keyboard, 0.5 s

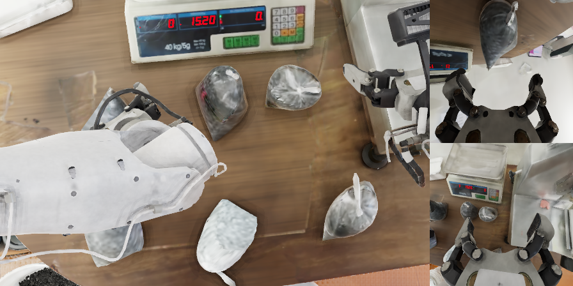R 232 600 253, -22 59 78, 96 -1 27, 119. L -170 739 204, -47 76 45, -78 -12 -61, 120. Camera 875, 0 98 22, 100 0 0

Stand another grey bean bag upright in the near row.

R> d1 e1 L> f1 s1
